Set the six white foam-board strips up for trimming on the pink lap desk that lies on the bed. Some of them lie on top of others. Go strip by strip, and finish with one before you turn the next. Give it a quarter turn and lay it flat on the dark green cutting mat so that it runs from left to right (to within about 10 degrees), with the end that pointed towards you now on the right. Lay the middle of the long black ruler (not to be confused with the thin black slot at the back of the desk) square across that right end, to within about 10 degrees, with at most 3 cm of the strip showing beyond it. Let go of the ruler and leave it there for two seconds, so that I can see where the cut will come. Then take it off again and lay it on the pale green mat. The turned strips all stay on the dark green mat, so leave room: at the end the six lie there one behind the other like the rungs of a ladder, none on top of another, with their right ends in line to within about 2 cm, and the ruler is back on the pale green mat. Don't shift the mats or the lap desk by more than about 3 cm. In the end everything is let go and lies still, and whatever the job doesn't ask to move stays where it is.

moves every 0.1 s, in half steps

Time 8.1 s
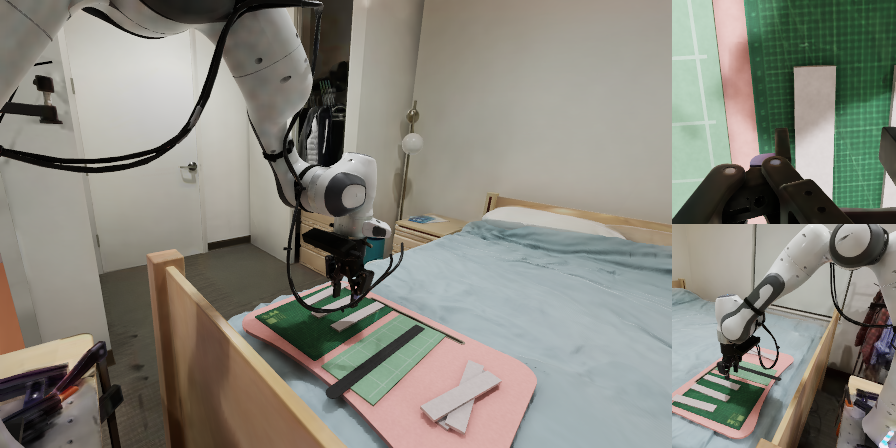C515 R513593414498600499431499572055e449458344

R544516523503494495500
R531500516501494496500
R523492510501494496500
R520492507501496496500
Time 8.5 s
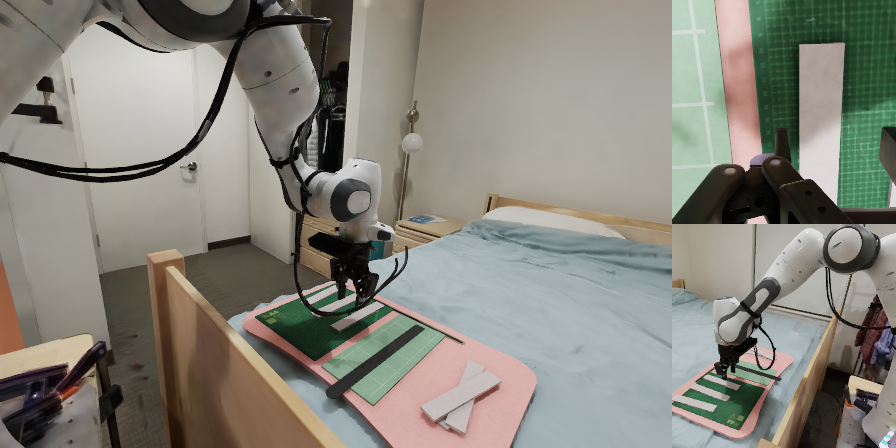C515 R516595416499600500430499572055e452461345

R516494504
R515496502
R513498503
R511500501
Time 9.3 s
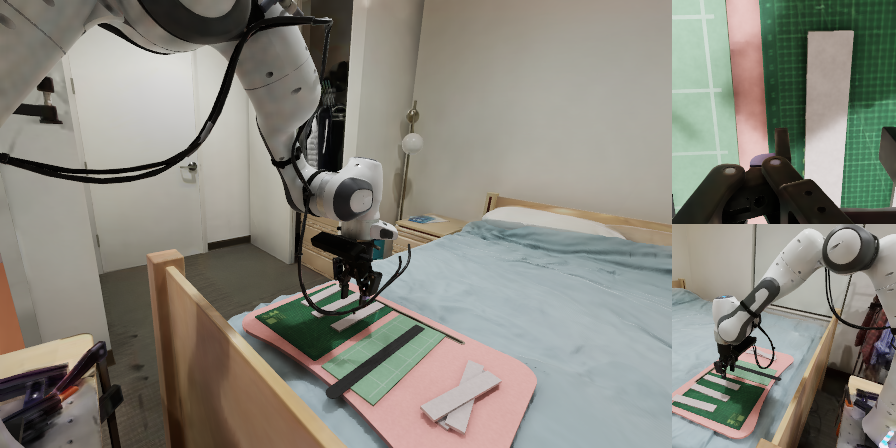C515 R518594416500600500429500571055e452461345

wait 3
R501506502
R501510504
R502512506
R505514509
R507516511
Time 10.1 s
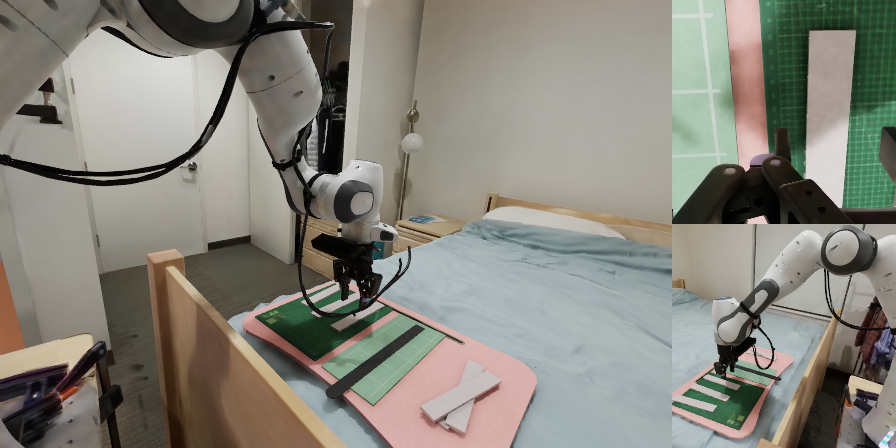C515 R518596417500600500429500571055e453462346

R508514512
R508512514
R510512516
R508510514
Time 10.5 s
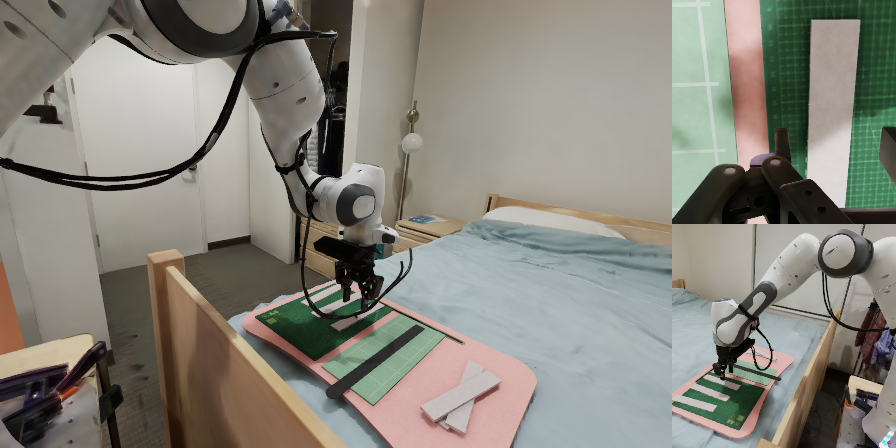C515 R520597418500600500429500571055e454464346

R509512516
R507512517
R506510515
R505510517
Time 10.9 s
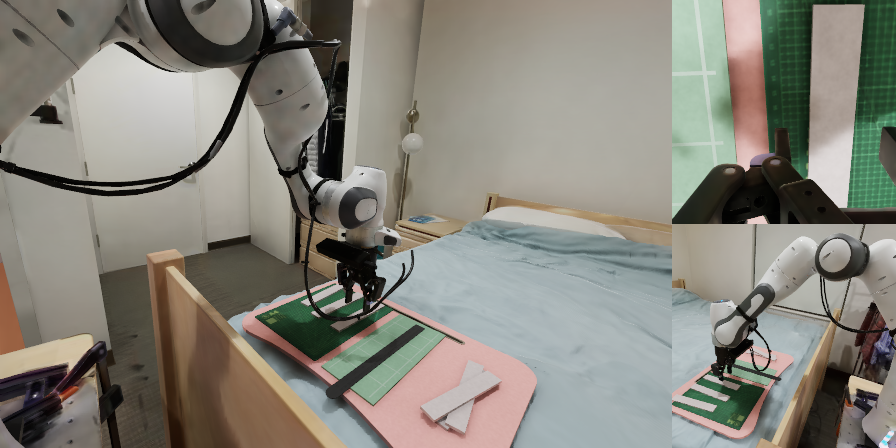C515 R521599419500600500429500571055e455466347

R507510517
R504510515
R504510515
R504510515
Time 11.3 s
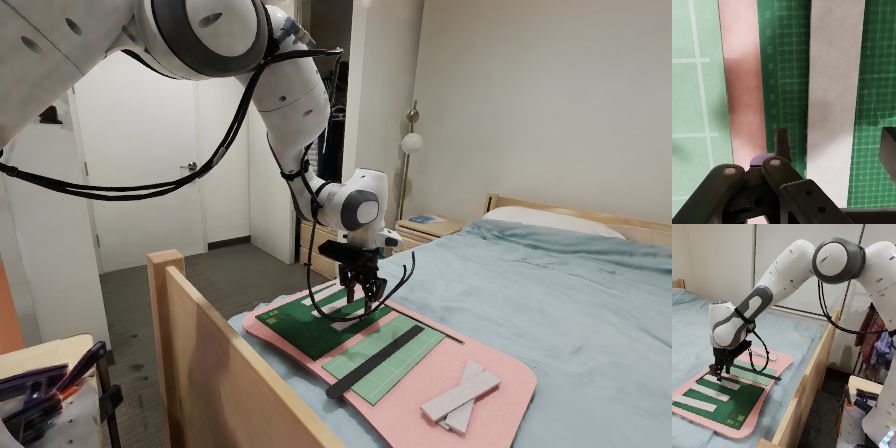C515 R523600421501600501429500571055e456468348

R504508514
R503510512
R503510512
R503510510
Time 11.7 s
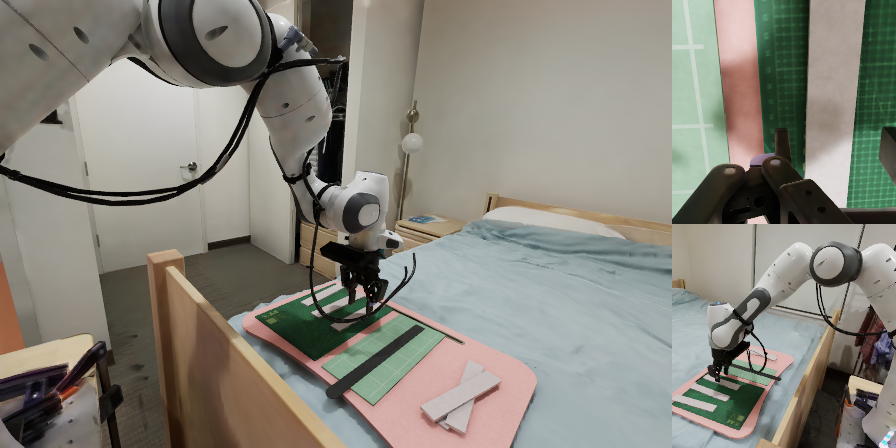C515 R524602423501600502429499571055e457470349

R503512510
R503512510
R502512508
R500514506
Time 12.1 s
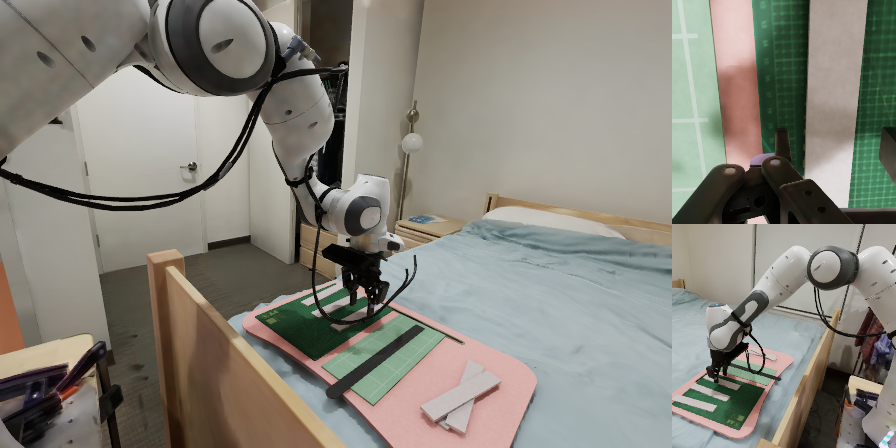C515 R525603424501600502429499571055e458473350

R499516502
R496514501
R496514501
R496516501
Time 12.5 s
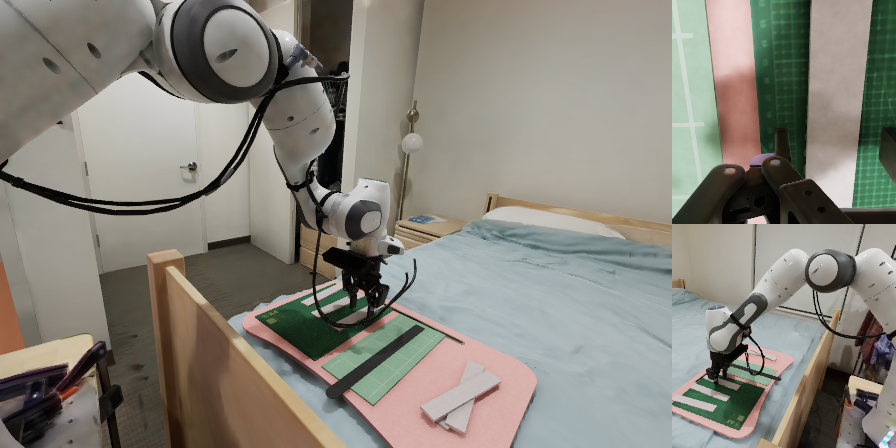C515 R525606425500600501429499570055e458474351

R496514501
R498514501
R499514502
R499514502
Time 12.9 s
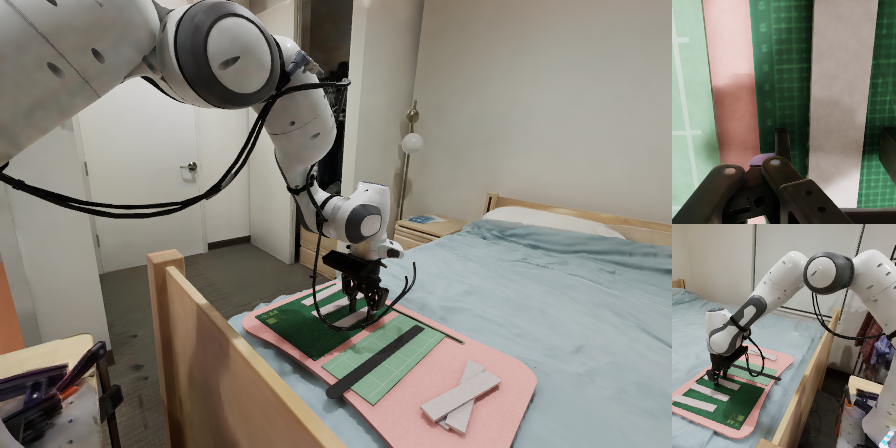C515 R525608424500600501429499570055e459476351

R499514502
R499516502
R499520502
R499524502
R500500500500500500500
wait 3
R500500500500500500460
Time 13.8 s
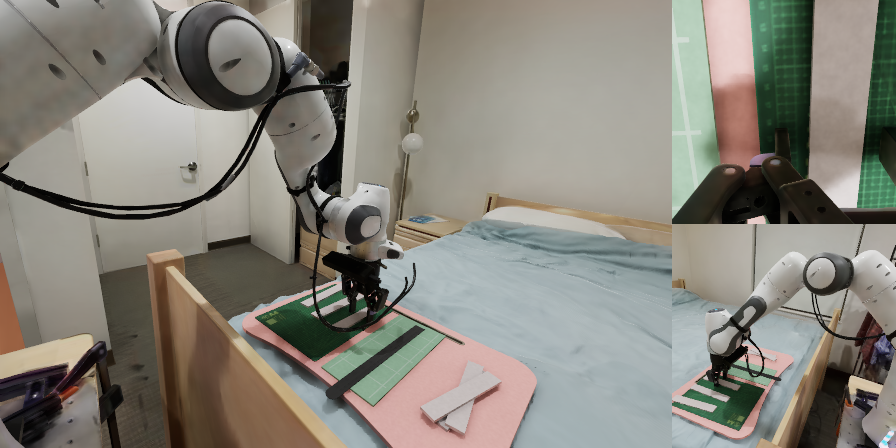C515 R525608424500600501429499570055e459476352

R500500500500500500460
R498500501500500500460
R491504506501500502460
R485506512501500502466
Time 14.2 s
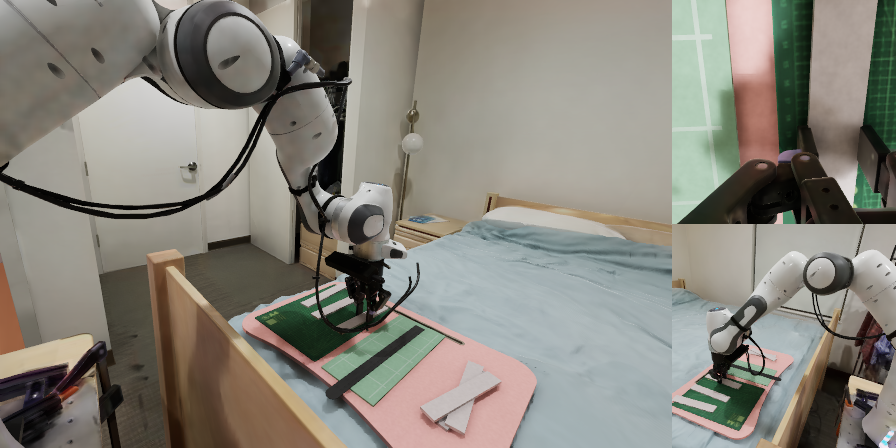C515 R527608423501600500429501571030e459476351

R483506513501498502470
R483492513501500502470
R483476513501500502470
R478450510501494502490
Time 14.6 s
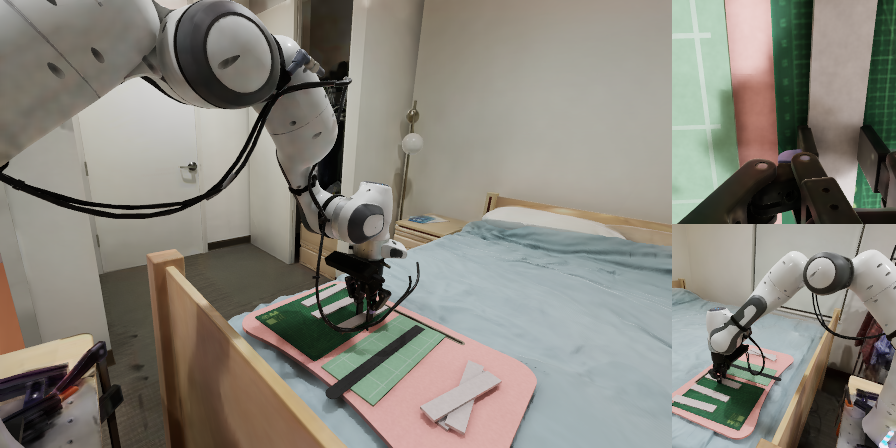C515 R527607423501600500429500570030e459475351

R472426505501488502490
R449416487499464502490
R425416466497442503490
R394438444495418503490
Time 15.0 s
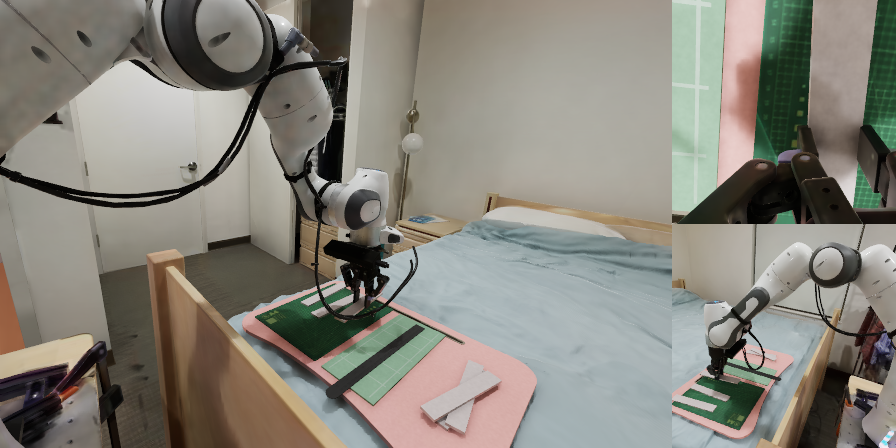C515 R523599425502600502417500555030e456470349

R375458428495402503490
R365474420497390503490
R362482419498386501490
R364482417500384500490
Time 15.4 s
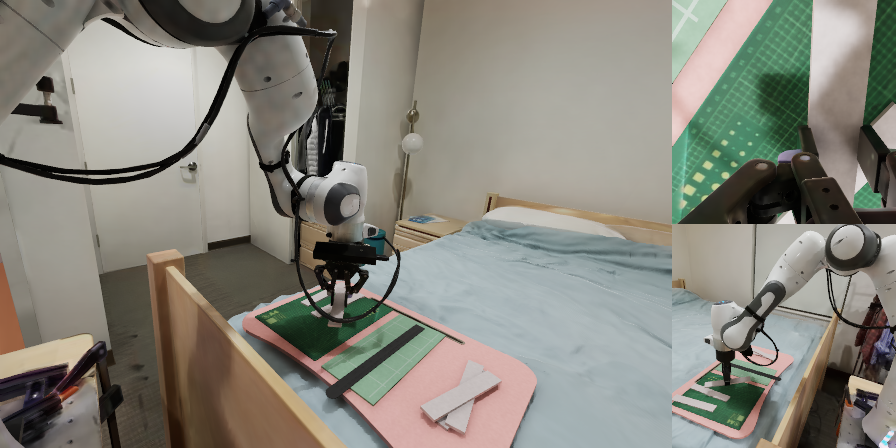C515 R509597419499600500401499510030e454461343

R364482418499384498490
R369478419499384498490
R373478420499386498490
R394486429499406498490
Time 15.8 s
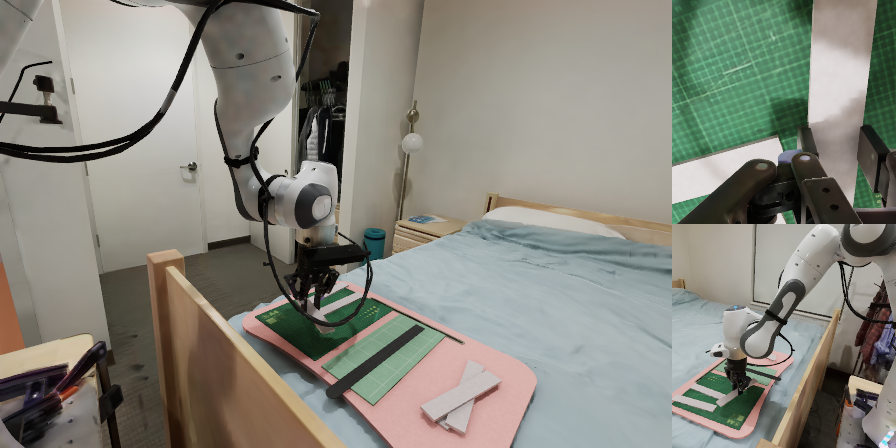C515 R490597410498600500415499447030e449453336

R415496438499426496490
R446514452499454496490
R466528466501474498490
R482534478501488498490
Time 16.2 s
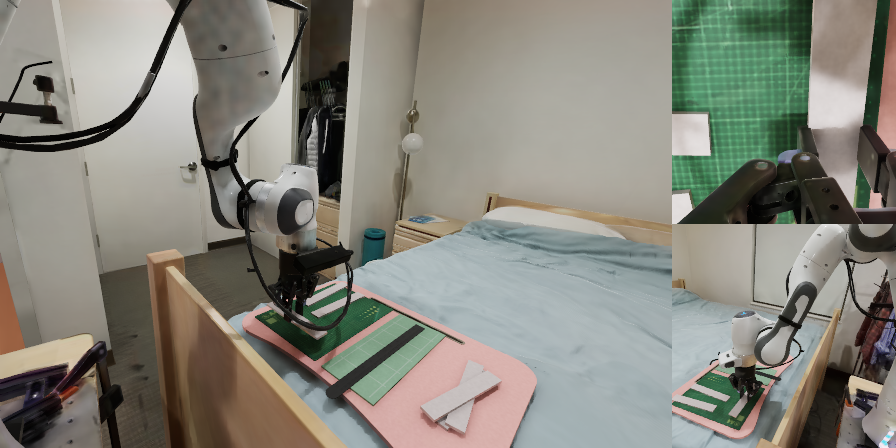C515 R482600405500600500431499427030e448450334

R490540484
R493540489
R490536494
R491524498
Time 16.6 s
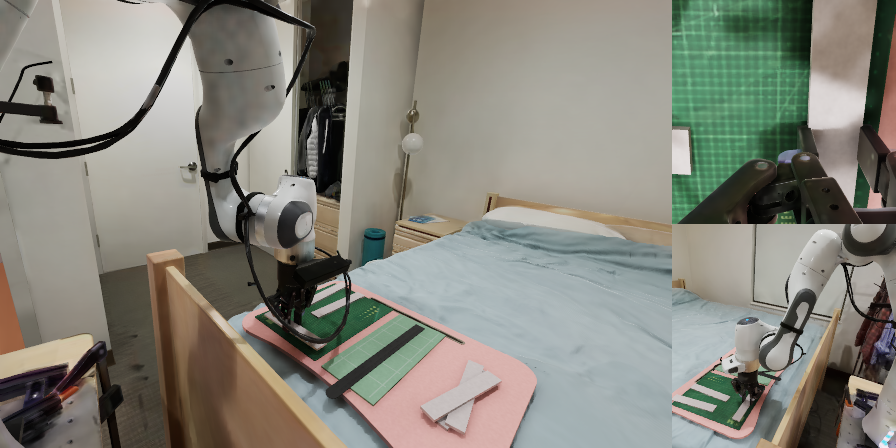C515 R482605403500600500434500425030e450453335

R494514502
R497506503
hold
hold
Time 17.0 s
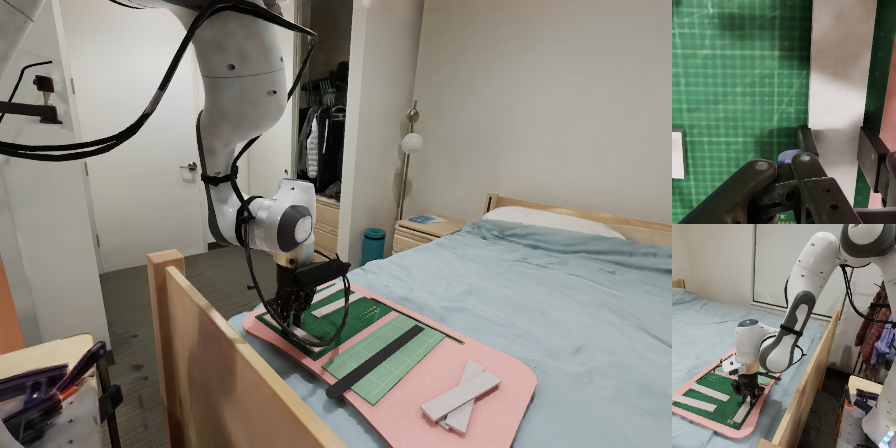C515 R481606403499600500434499425030e450453336

hold
hold
hold
hold
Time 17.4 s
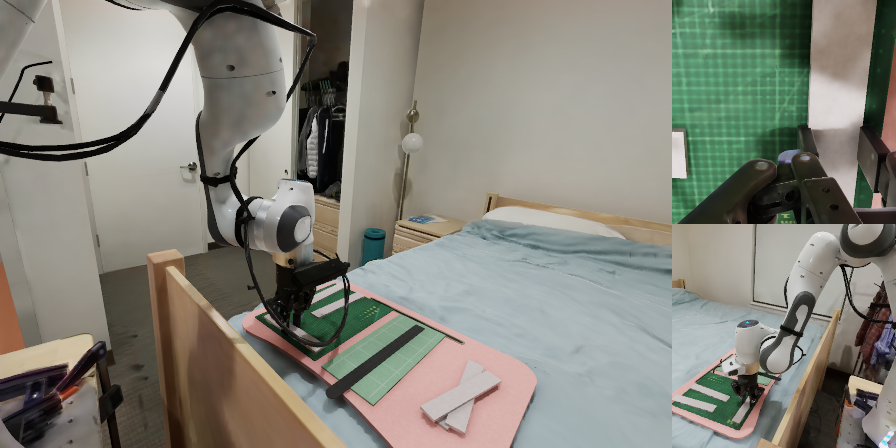C515 R481606403500600500433500426030e450453336

hold
hold
hold
hold
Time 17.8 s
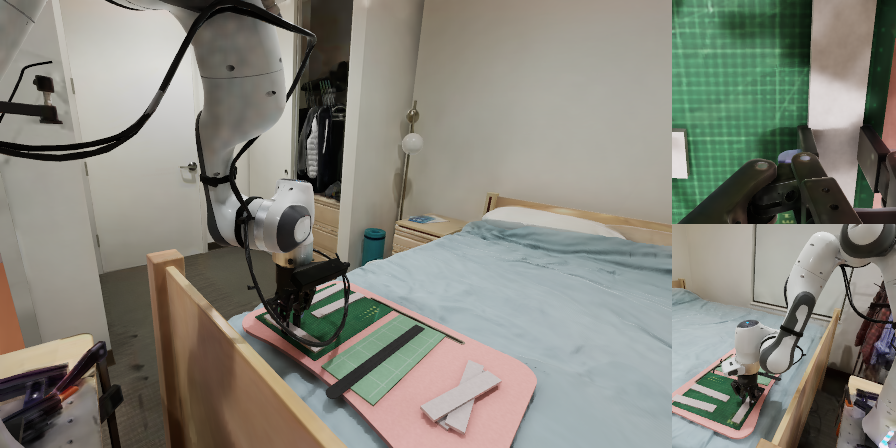C515 R481606403500600500432500426030e450453336

R499498498500500500526
R499498496500500500526
R499486496500500500526
R499476496500500500519
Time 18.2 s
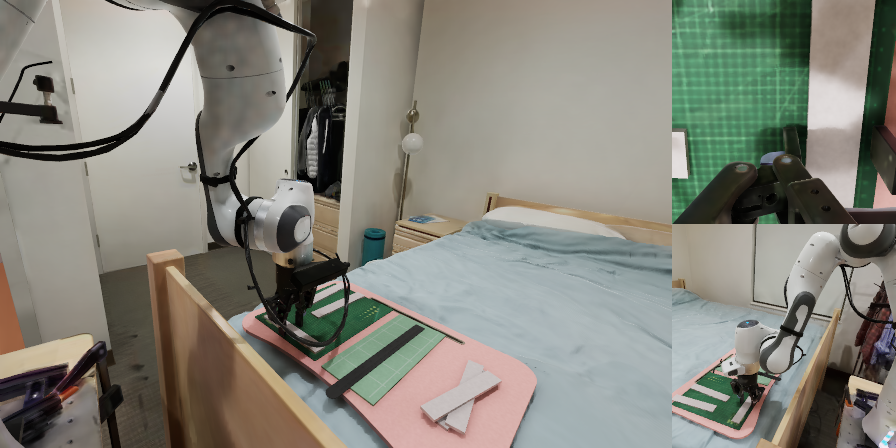C515 R481606403500600500432500426051e450453336

R505454495500506500510
R508434492500510500500
R534428480499534502500
R555432465497556503500
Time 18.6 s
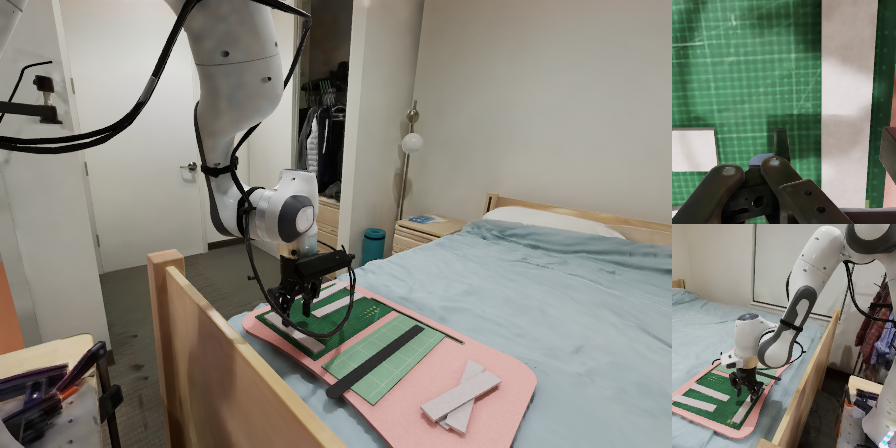C515 R485600404502600502426503433056e448451334

R580450452495580505500
R598468449497596505500
R611484450498606507500
R616494454498610507500
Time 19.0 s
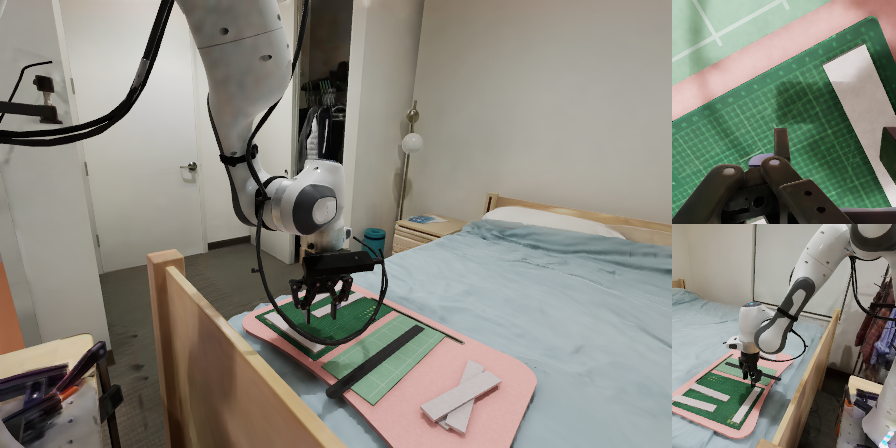C515 R499595397503600501405503467056e447449331

R615498459498612507500
R615504467500612508500
R613518472500612508500
R613528474500610508500
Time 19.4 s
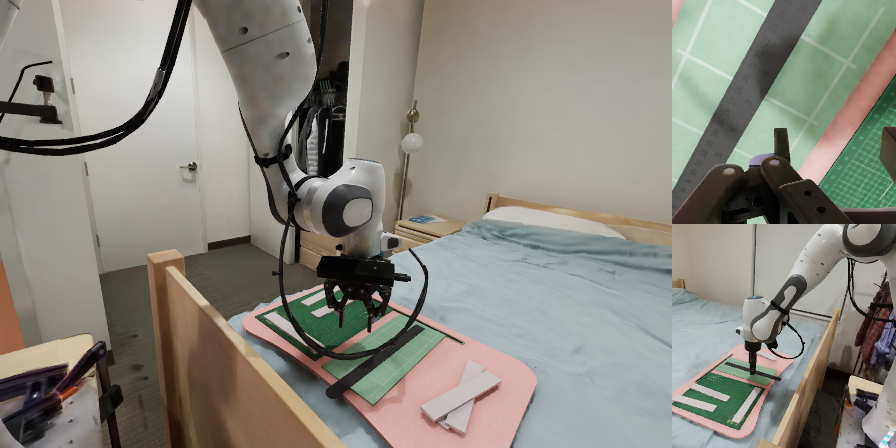C515 R520594388504600500405504531056e451452331

R599544482501596510500
R584558488501582510500
R551564499501556510500
R529564507500536508500
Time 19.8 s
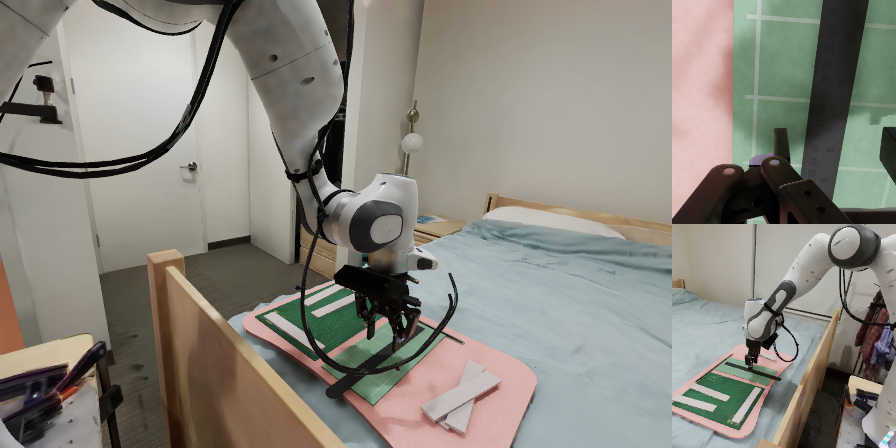C515 R533600384503600499424503565056e457459333

R509554512500520508500
R500542516502510508500
R500528515502506506500
R499518513503504505500
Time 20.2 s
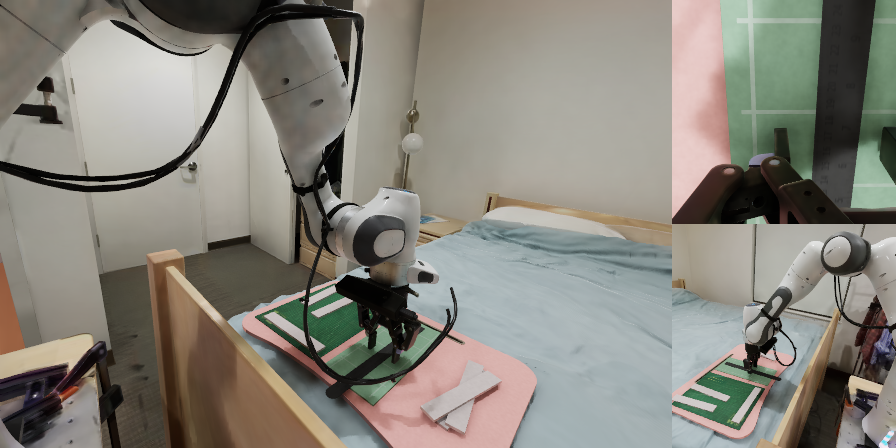C515 R533606384502600498427502569056e460463335

R501512510503504505500
R501508510503502505500
R501508510503502505500
R499508511
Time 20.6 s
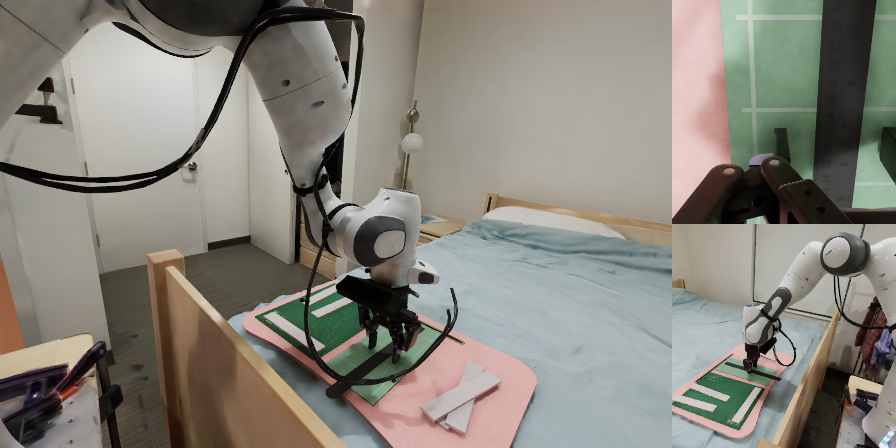C515 R533606385502600499428502569056e460463335

R498508509503502505500
R498508507
R497506505
R497504503
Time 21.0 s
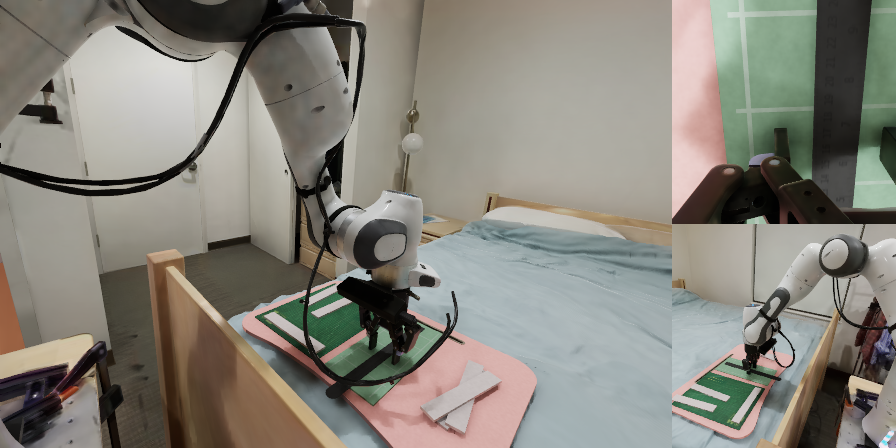C515 R534607385501600500429500571056e461464336

R497500503
R496500501
hold
hold
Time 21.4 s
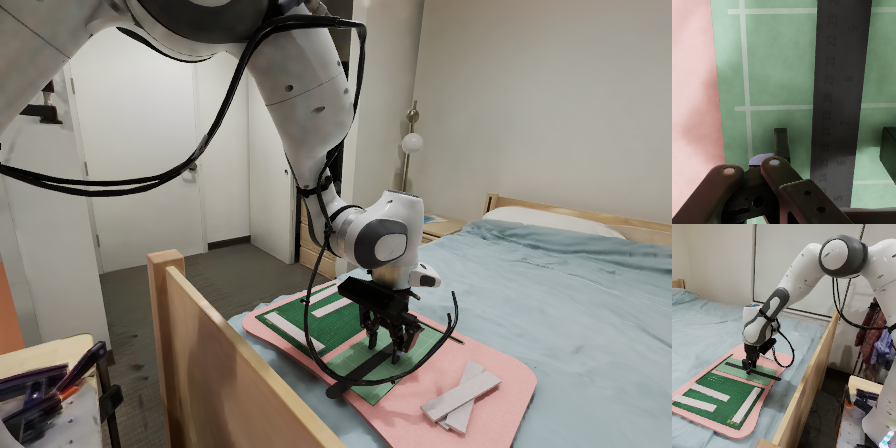C515 R533607386500600500428500570056e461464336

hold
hold
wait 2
R498500499500500500460
R498500499500500500460
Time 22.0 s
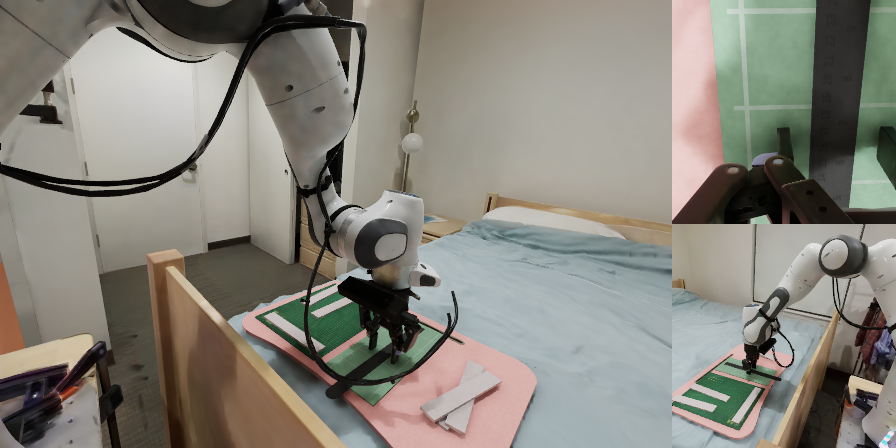C515 R533607386500600500428500570053e461464336

R498500499500500500460
R494502502500500500460
R492502500498500501466
R490504501498500501473
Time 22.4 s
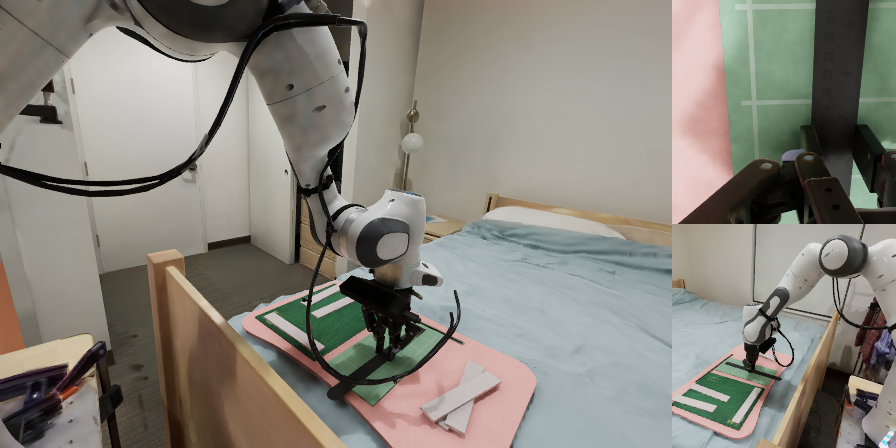C515 R534606385500600500428500570026e461464336

R490504501498500501474
R490504501498500501474
R490490501
R490474501
R482448501
R476424502
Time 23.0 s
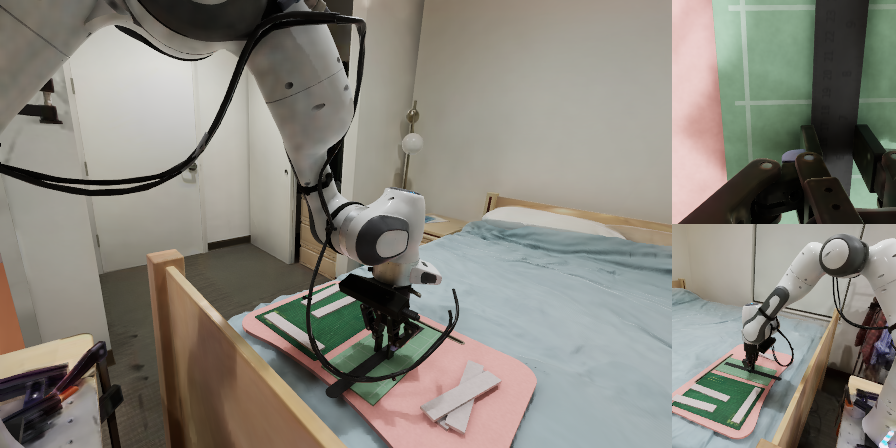C515 R533605386499600500428500569026e460463336

R447414504
R416412504499500498490
R375432505
R344452507499502498490
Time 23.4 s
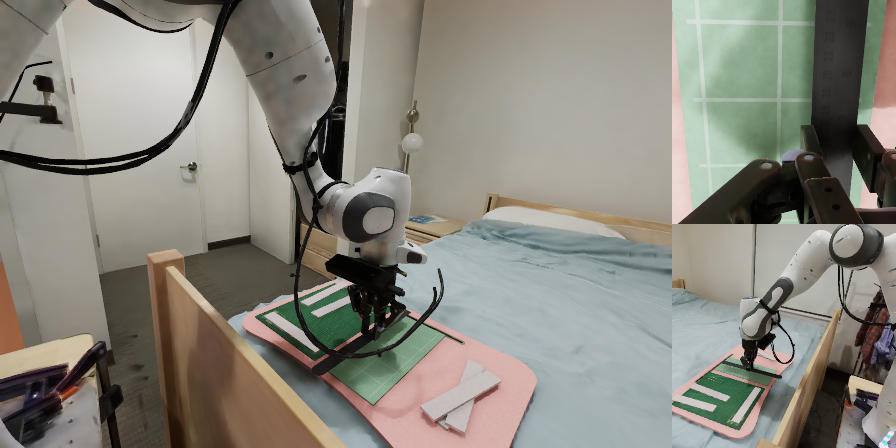C515 R523597390498600499426499567026e454456335

R334466505
R336474507500502494490
R368486500502504493490
R397494495502504493490
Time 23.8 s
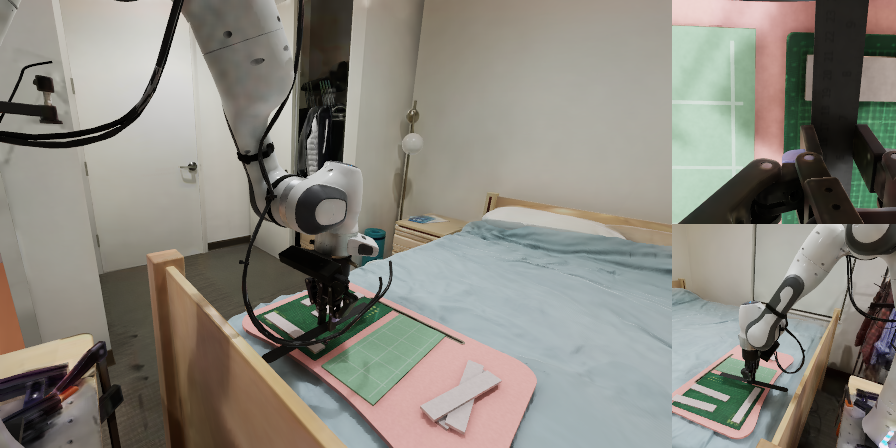C515 R500596394496600498425498566026e445449336

R441508487502506493490
R473520484502506491490
R494528485504506491490
R505536488504506491490
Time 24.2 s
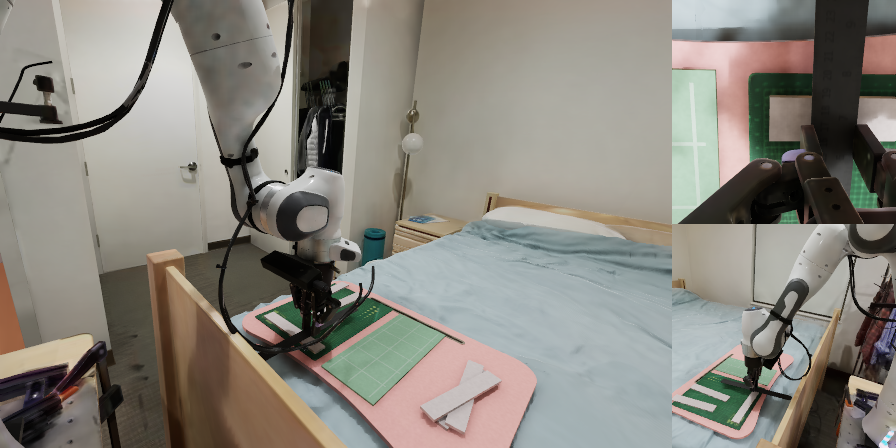C515 R493599394496600499425498566026e443448337

R508534492502504491490
R511532493502504491490
R512520497500504492490
R512508499502504491490
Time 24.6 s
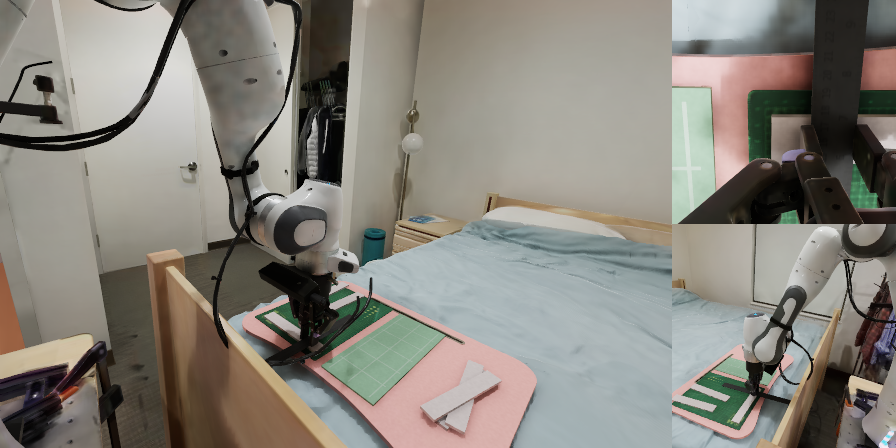C515 R493605392496600499425498566026e445451338

R515500500502504491490
R515498500502502491490
R514498498500502492490
R514498498500502492490
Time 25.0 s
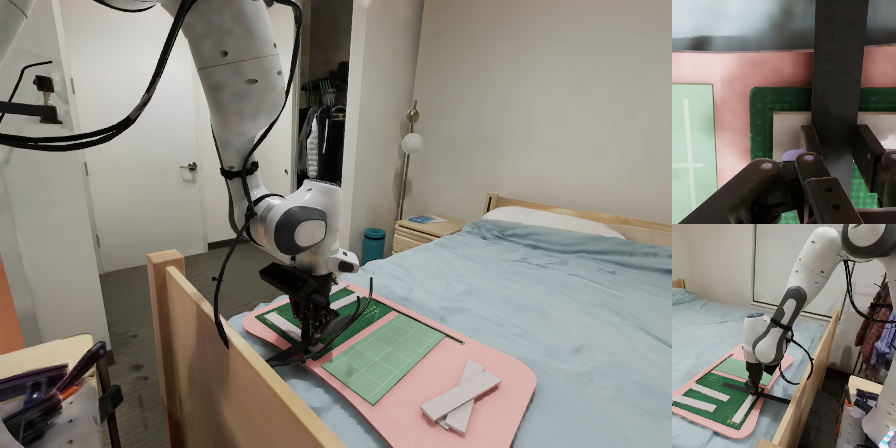C515 R493605393498600499425499566026e445451339

R510498499500504494490
R506498498
hold
hold
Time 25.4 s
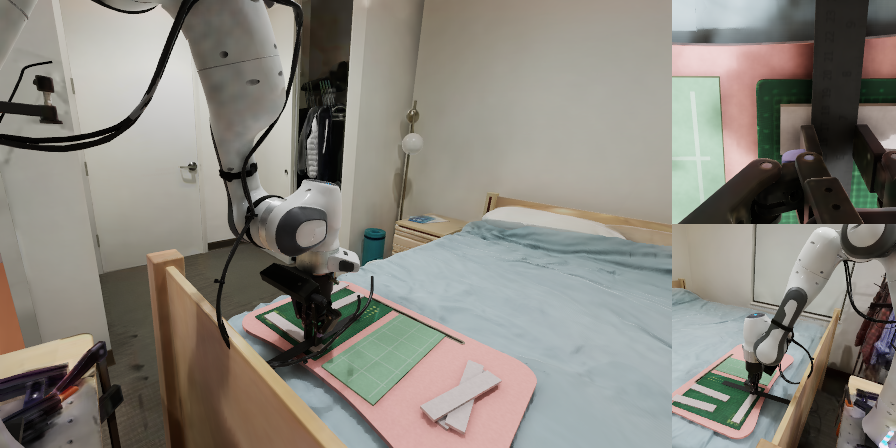C515 R495605393500600499426500568026e445451339

R497498497
R497500497
hold
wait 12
R500496500500500500520
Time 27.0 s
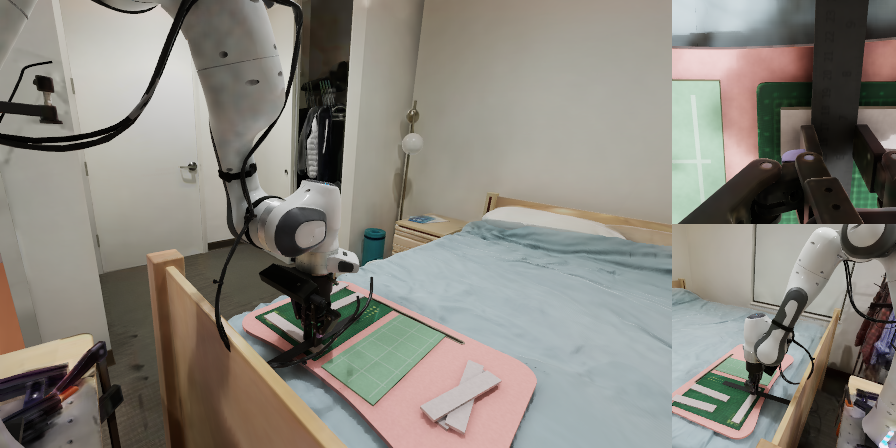C515 R495605392500600499426500568026e445451339

R500496500500500500520
R500490500500500500520
R501482502500500500512
R501466502
